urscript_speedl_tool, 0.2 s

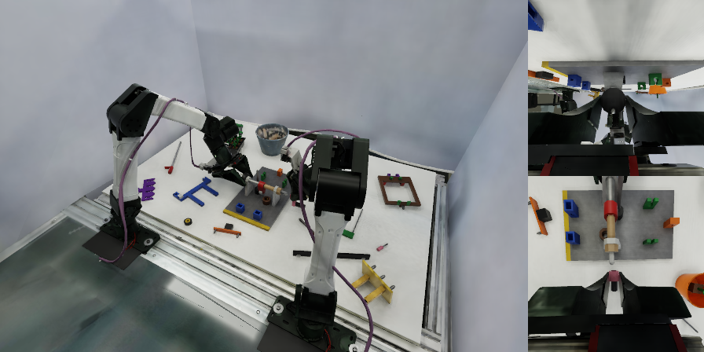R 93 621 660, -63 68 36, 48 -2 88, 18. L -74 624 747, 46 85 -25, 48 0 88, 46. Camera 692, -1 63 77, 100 1 0

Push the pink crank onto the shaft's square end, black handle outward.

speedl(in_tool([0.004, 0.003, -0.003, -0.01, -0.01, -0.01]), a=5) # right
rq_move(255) # right
speedl(in_tool([0.000, 0.000, 0.000, 0.00, 0.00, 0.00]), a=5) # left
rq_move(252) # left
